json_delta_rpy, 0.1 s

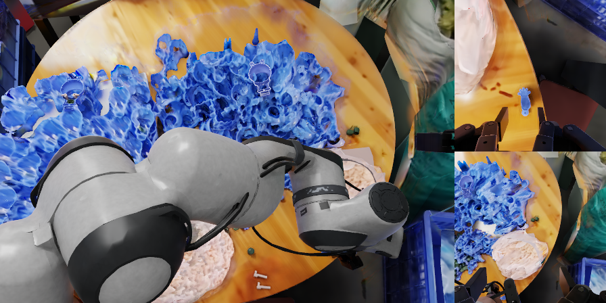R 353 -360 410, 48 2 -88, 0 -100 -2, 88. L 256 -247 49, 1 0 -100, -94 -35 -1, 39. Camera 73 18 965, 44 -2 -90, -4 -100 0

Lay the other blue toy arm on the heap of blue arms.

{"left": {"position": {"x": -0.1, "y": -0.6, "z": -5.4}, "grip": 0.44}}
